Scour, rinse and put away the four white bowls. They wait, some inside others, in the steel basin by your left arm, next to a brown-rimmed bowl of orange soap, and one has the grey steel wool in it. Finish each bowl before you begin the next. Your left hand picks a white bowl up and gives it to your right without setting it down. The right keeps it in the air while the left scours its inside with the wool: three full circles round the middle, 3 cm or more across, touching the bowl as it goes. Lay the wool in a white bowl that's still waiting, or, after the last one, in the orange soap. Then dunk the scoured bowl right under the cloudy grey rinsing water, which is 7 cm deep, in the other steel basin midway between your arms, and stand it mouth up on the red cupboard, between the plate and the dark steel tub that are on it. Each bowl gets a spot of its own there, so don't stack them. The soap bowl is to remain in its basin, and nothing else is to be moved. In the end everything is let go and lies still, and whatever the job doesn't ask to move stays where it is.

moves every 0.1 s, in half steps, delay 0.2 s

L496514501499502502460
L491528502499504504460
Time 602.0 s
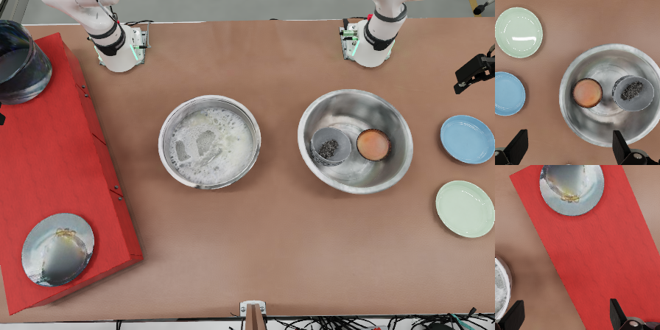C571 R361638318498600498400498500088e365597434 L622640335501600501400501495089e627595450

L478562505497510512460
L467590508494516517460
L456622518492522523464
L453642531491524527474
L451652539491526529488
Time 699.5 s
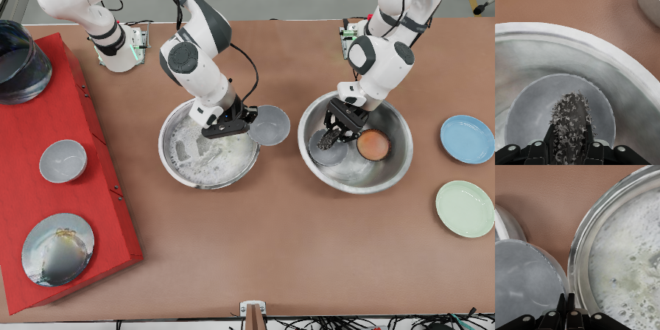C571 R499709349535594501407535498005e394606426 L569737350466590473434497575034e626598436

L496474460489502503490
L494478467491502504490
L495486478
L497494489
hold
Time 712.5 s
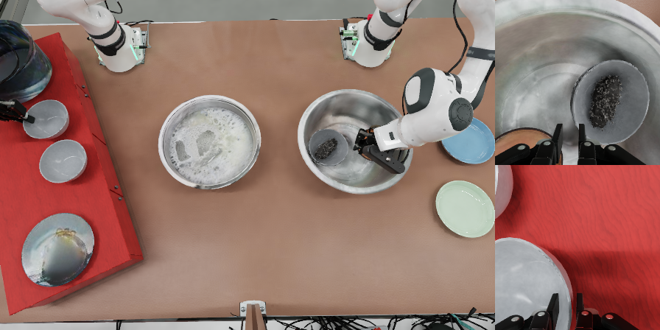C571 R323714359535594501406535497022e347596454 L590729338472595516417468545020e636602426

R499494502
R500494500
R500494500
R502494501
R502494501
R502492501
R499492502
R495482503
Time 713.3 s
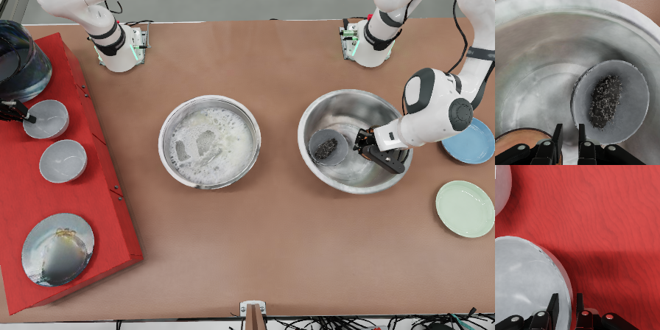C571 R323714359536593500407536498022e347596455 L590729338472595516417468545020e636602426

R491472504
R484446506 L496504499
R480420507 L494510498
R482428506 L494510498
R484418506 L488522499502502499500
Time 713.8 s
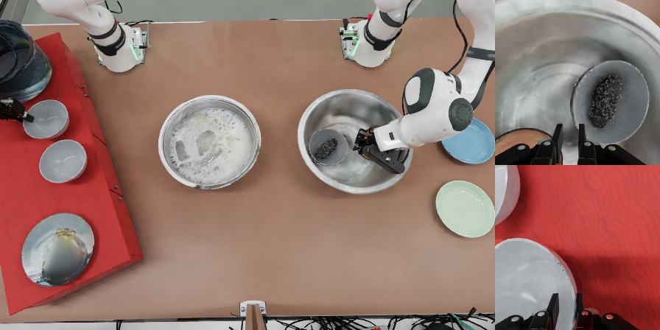C571 R323711359537593499407537497022e345597458 L590729337472595516417468545020e636602425

R488420507 L484530498
R489436510507498504500 L486528496
R490448508507498504500 L485536496502500494500
R490462508507500506500 L487540495503500490500
R490476508507500506500 L491534494503498490500e521522466
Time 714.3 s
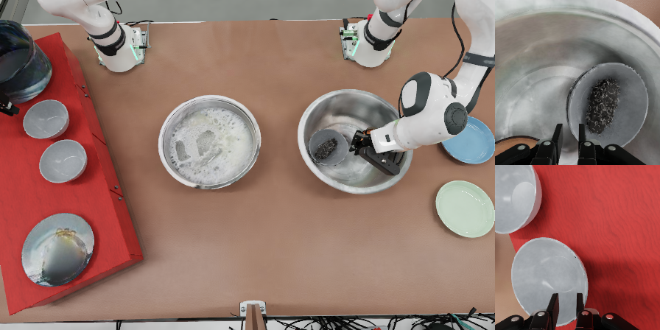C571 R322697359538592498408538497022e343597464 L587732338469594516418465545020e638604423

R492484508507498506500 L493534496503498490500e523522467
R493490511507498506500 L493532494502498492500
R493492511507498506500 L496524493
R494492509507498506500 L498520493
R494492509507498506500 L500518492
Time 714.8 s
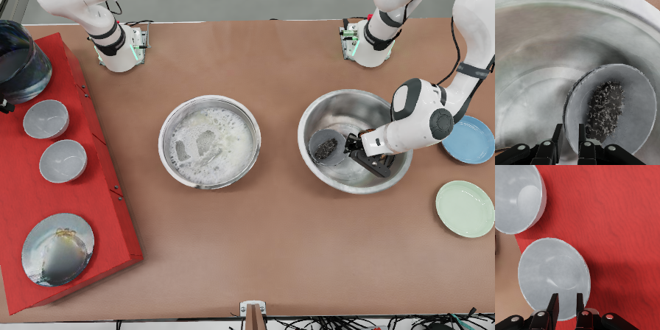C571 R321694359538592498408538497022e343598465 L585739339471594518418466545020e640607418

R494494507505500503500 L500518494500498494500
R493496502 L502516494500498494500
R494500500 L501518496500498494500
R496504501 L501520496500498492500e517514484
R496506499 L501518496500498492500e516514486
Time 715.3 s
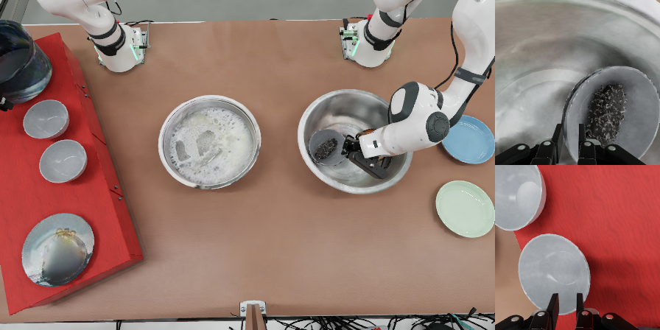C571 R321693360537593500407537498022e344597465 L584741339470594518418465545020e642609416

R498506499 L501514498500498494500
R499506498 L501508496
R499506498 L505506495500498494500
R499506498 L507504496500498494500
R499504498 L507504498500498494500
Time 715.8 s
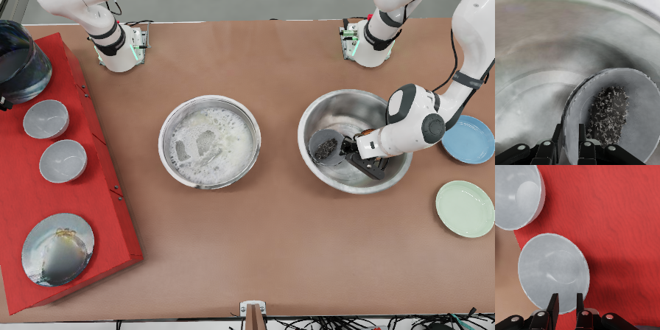C571 R321693360537593500407537498022e344597465 L583744339471594518418466545020e643610414

L505502497
L503502497
hold
hold
L501500498500500500480
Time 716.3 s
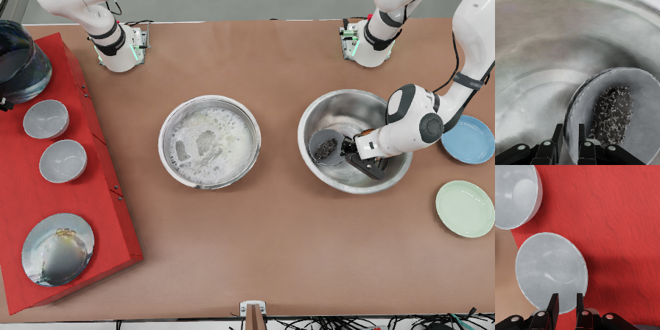C571 R320694360536593501407536498022e344597464 L584744339473595517417468545020e644610414

L501498498500500500480
L500498500500500500481
L498498499500500500492
L498498501500500500492
L498498501500500500492
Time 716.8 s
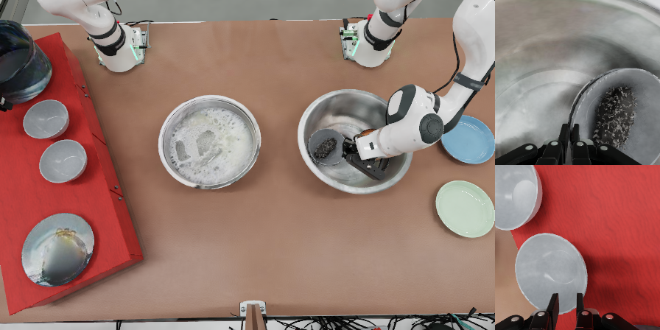C571 R320693360536593501407536498022e344597464 L584744338473595517416468545008e644611413

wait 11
R515500500500498500514 L500494500
R529498499500498500514 L500490500
R565494498500500500513 L500472500
R596492498 L502456499
R634488500 L504420499
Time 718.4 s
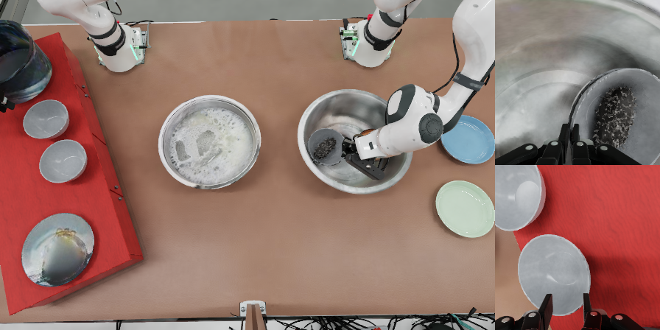C571 R322693359536593501407536497036e344597464 L583744338473595517417468545008e644610414

R658482504 L506390500
R672478507497506497500 L501356502
R673476510497506497500 L496340507499498496500e443438599
R671478511497506497500 L474348514499496496500e432444596
R669480511497506497500 L454366519499494498496
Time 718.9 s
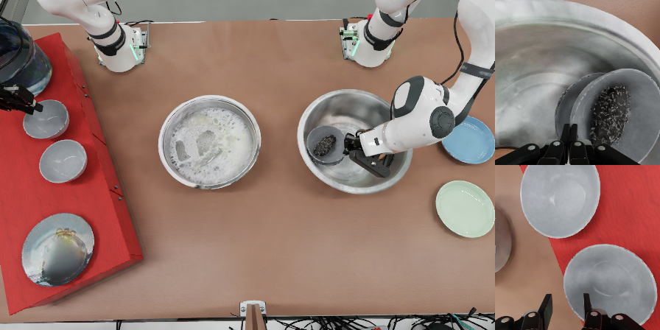C571 R347690356535594503406535496036e346597467 L581730337471594518416466543004e642606420

R669480509497506497500 L419406524499488498496
R670482507496504499500 L392436528501486498496
R670482507 L366464529500484500496e472498503
R668482506 L348480527501482502496
R666484506499506498500 L344492519501482504496
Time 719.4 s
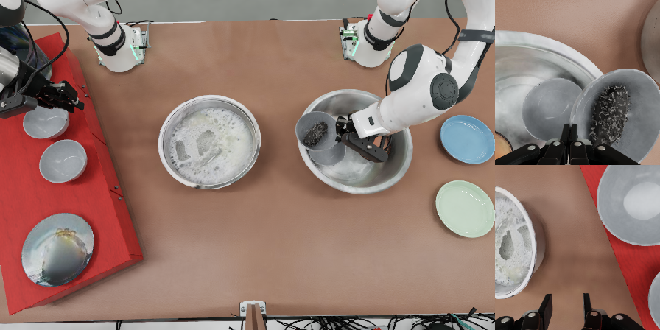C571 R380687355535594502406535496036e348597470 L566709340471594514414467538004e633600431

R662488503501506498500 L345500516500484506496
R660496498502506501500 L366504506502488509496
R659502492502506501500 L388506500504490509496e518538422
R663504485501506502500 L430508492504494507496e525536428
R665504479503504503500 L456508486504496507496
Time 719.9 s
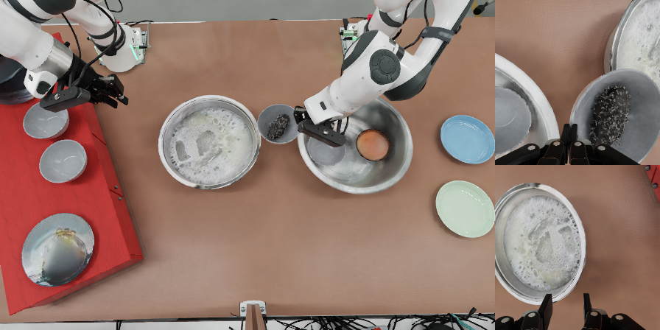C571 R413683356537593500407537495036e352596467 L537706346469595509410468529004e629601428

R668504475503504503500 L475506483504498507496
R670504474 L485504486502500507496
R671504472501506502500 L489502487
R672502474 L490500489e520516472
R672500474 L492500490e522516473
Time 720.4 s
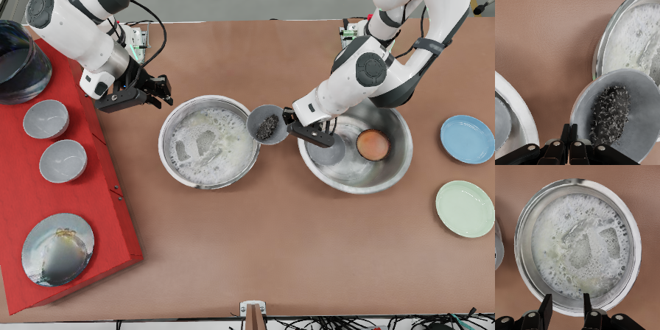C571 R444684355536593501407536496036e362594456 L531707346467594510410465525004e631604421

R672500474 L490500491
R662502474 L492500492
R654508474 L495500495
R624518476
R601526477
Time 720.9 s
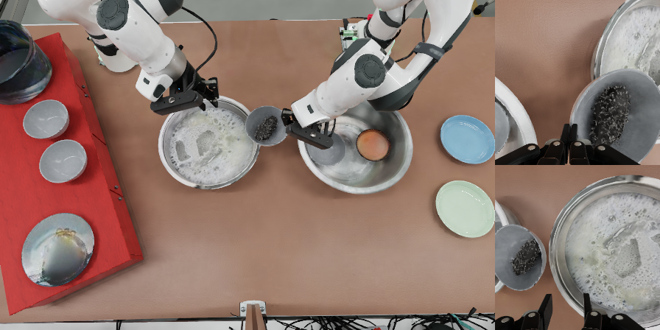C571 R476685353536593501407536496036e377596444 L530707345466594510410465526004e633606418

R567534480 Le510504494
R543536484 Le510504494
R526530488 L503500503
R517522490 L503504503
R512508493 L505506503
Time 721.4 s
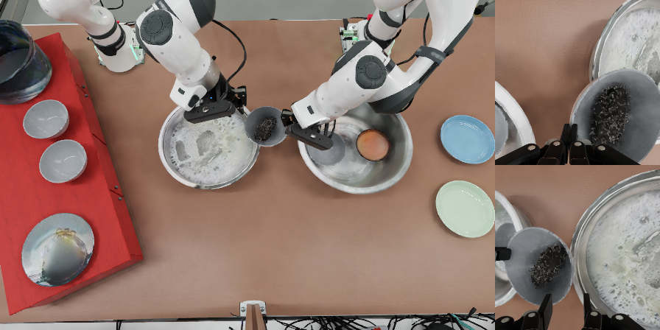C571 R491692351536593502407536496036e387600435 L529707344466593510410464526004e635607417

R512500495 L503506505
R509496496 L503504505
R509494496 L503504505
R509494496 L503502505
R509494496 L503502503
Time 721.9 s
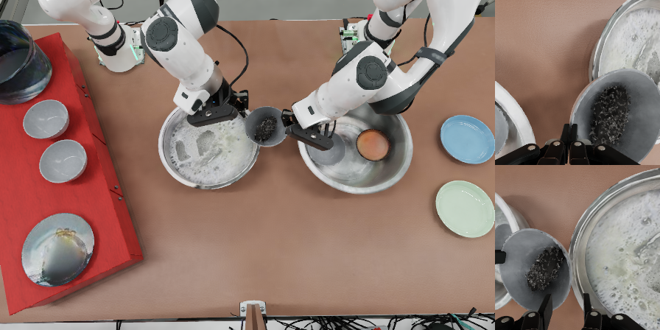C571 R492694351536593501407536496036e389601434 L530707344465593510410464526004e635607416

R507496496
R503498497
R499502496
R495502495
R495502495
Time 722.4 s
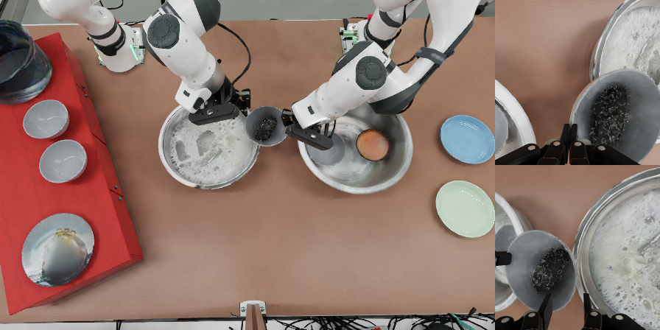C571 R494693351537593501407537498036e389601434 L530707345466593510410464526004e635607416

R495502495
R497500497
hold
hold
hold
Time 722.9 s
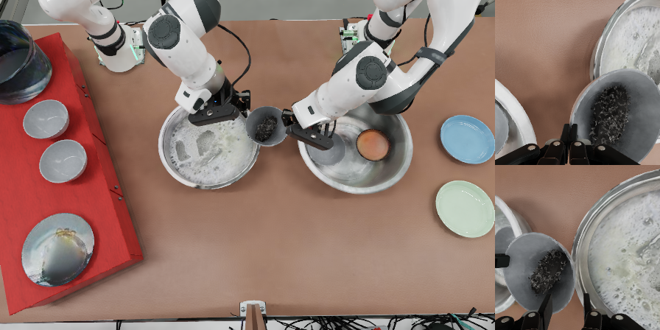C571 R493694350536593500407536498036e389601434 L530707345466593510410464526004e636607416

R500506500501500498500
R501512498
R505526497501500496500
R507538496502498494500
R513548497502498492500
R517554498503498490500
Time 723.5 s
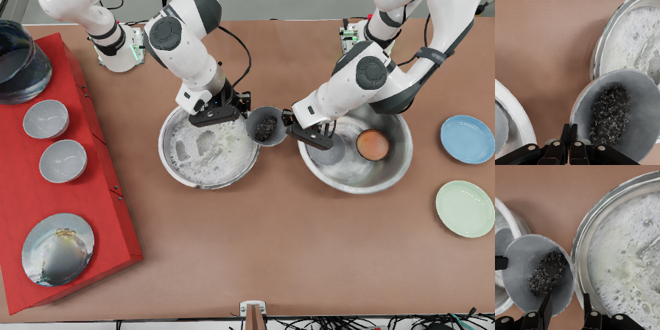C571 R493695349536593500407536498036e390602433 L530707345466593510410464526004e636607416

R514540504504496491500
R514536510504496493500
R515528512502496492500
R517520513502496492500
R517520513502496492500
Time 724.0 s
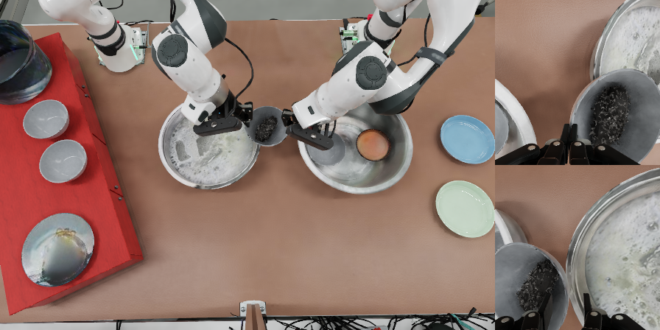C571 R495704347536593500407536499036e393604430 L530707345466593510410464526004e636607416

R515518512502496492500
R513518512502496492500
R513516512502496492500
R512516511502496492500
R513516512504496493500
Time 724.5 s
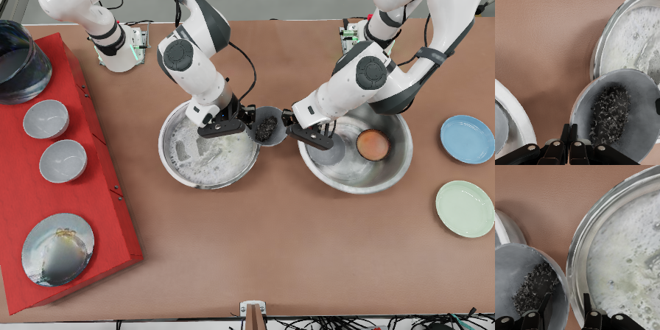C571 R497708348536593499407536499036e395605429 L530707345466593510410464526004e636607416

R512512511504496493500
R510508511502496492500
R510502509502496492500
R508498510502496492500
R508498510502496492500
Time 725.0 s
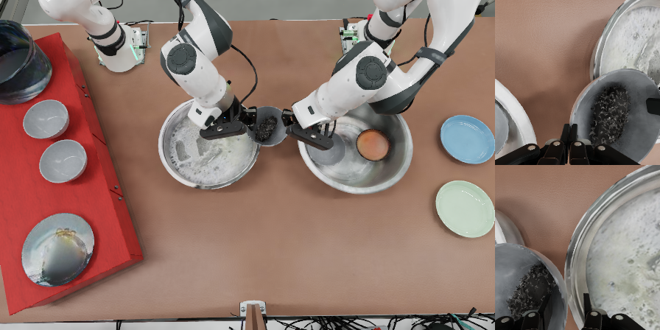C571 R498710348536593499407536499036e396606428 L530707345466593510410464526004e636607416

R508498510502496492500
R504500507502496494500
R500500506
R495502503
R493502502
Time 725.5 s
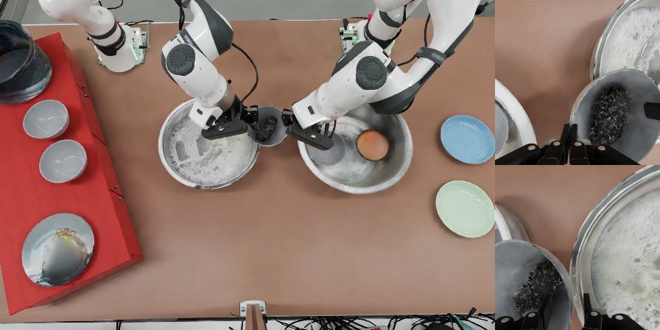C571 R499710349538592501408538498036e396606428 L530707345466593510410464526004e636607416

R494502500
R496500501
R497498503
R497498503
R498498501
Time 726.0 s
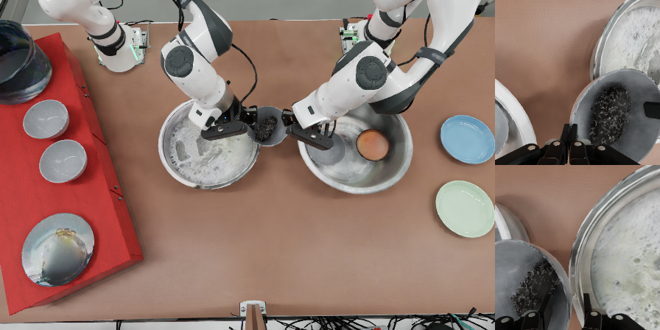C571 R499711349539592501408539498036e396606427 L530707345466593510410464526004e636607416

R498496501
R498496501
R498496501
R498496501
R498496501
R498496501
R498498501
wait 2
R499500502500500500464
R499500502500500500464
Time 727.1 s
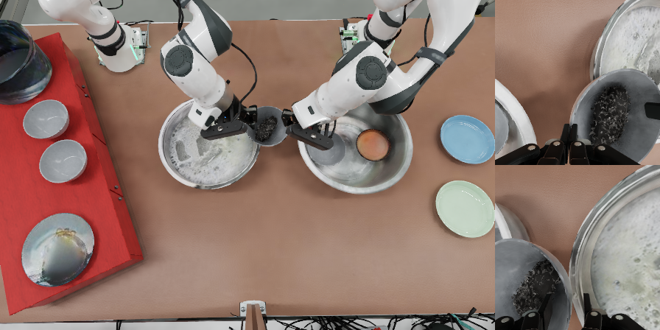C571 R499710349539592501408539498036e396606428 L530707345466593510410464526004e636607416

R500500500500500500466
R500500500500500500481
R502500501500500500495
R502500501500500500495
R502500501500500500495
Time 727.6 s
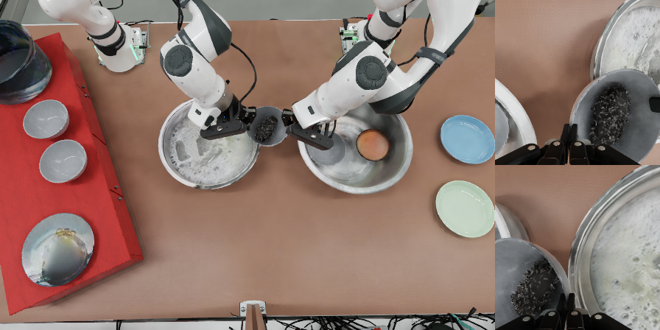C571 R499710349539592501408539498005e396606428 L530707345466593510410464526004e636607416

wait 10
L498500499500500500520
L498500499500500500520
L498500499500500500520
L498500501500500500509
R502494494
R502494492
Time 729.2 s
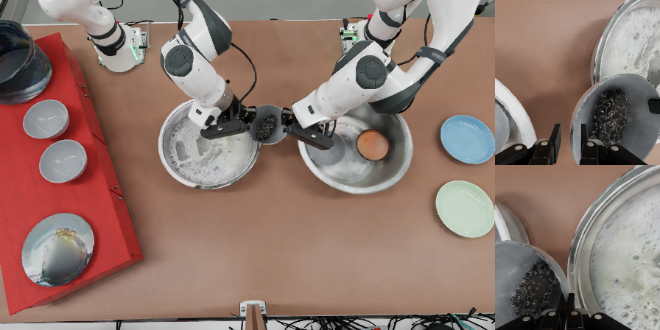C571 R499711350539592501408539498005e396606428 L530707345466594510410465526024e635607416

R502494492
R502494492
R502494492
R502494494
R502496494
R499496496 L501500498
L502498499
L504486499
L507476498498500499500
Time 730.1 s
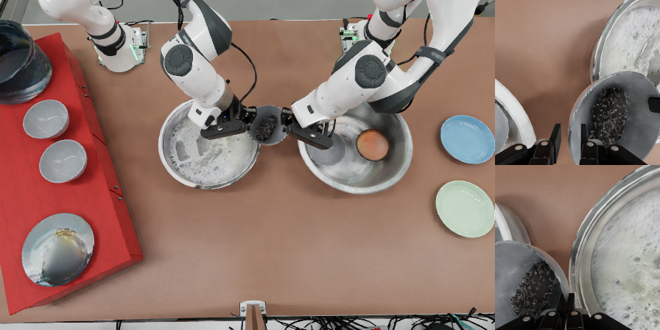C571 R499710349539592501408539498005e396606428 L530707345466594510410465526024e635607417

L500466500486502498500
L497460505478506496500
L482466512461510492532e469456579
L475480518447512488532
L469496523436514483531
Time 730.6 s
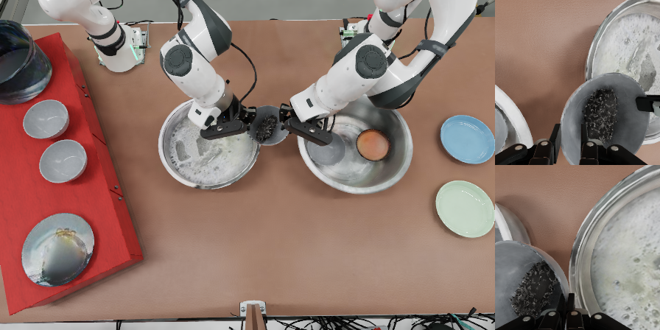C571 R499710349539592501408539498005e396606428 L527702344465594505411465530025e634605420

R499500502501500502495 L469508523428514481518
L477520517431512480506
R500498500501500504495 L483528510435510479500
L494540498451508481500
R499498498498502506495 L496544493464506487500
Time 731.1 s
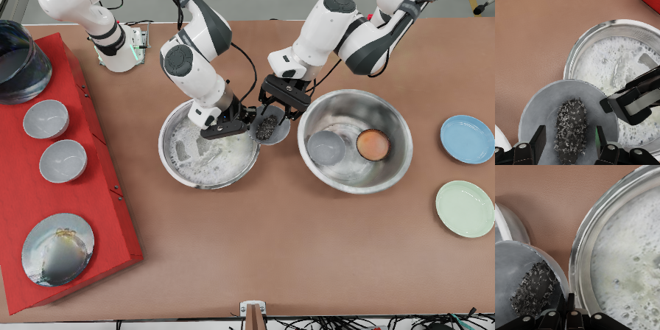C571 R499710349539592501408539498005e396606428 L516697350467590472414483548056e623598437

R499500498498502506495 L505548483477504492500
R500502500498500506495 L509552480485500494500
L516554479491502494500
L517554482495502495500
R501502496 L514548485
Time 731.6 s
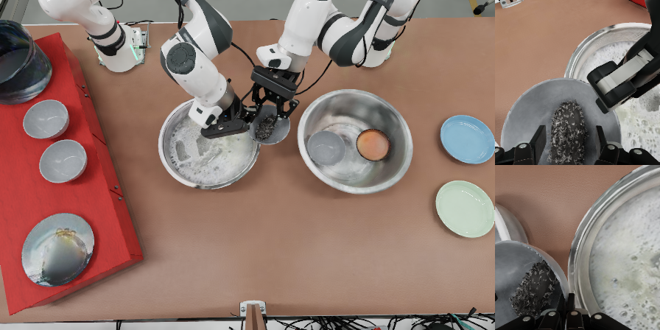C571 R499709349537593501407537498005e396606428 L512704351471585456415497552056e607598450

R501502496 L512542487
R501502496 L511536488
R502504499 L511532490
R502504499 L510526492
R502504499 L510520492
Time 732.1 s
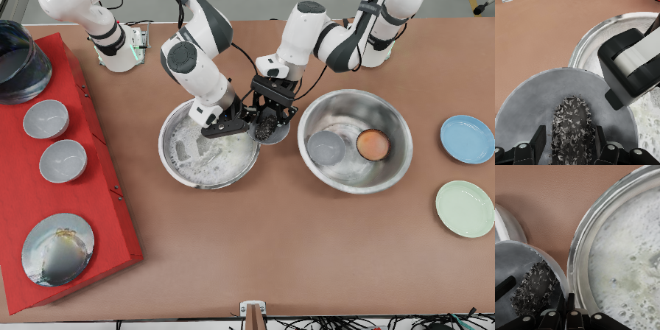C571 R498709349536593501407536498005e396606428 L513712350472585456414499551056e599600451

L510512492
L510508492
L510504492
L510504492
L510504492
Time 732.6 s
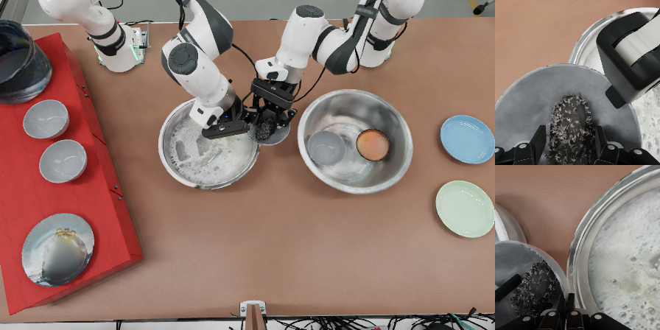C571 R499710349536593501407536498005e396606428 L513715350473585455414499551056e597601451

L510504494
L507504498
L504502501
L501502502
hold
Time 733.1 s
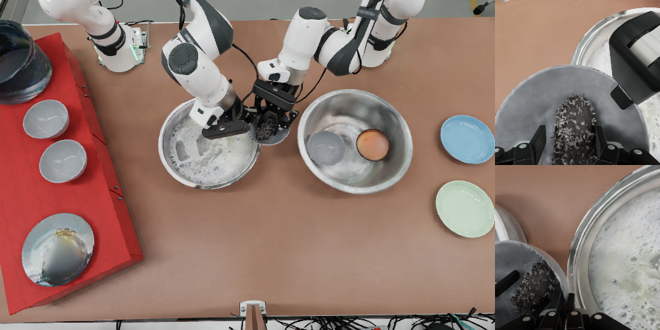C571 R499710349536593501407536498005e396606428 L514715349472585455415500553056e597601451

hold
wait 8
L501502502500500500460
L501502502500500500460
L501500502500500500460
L498496499500500500461
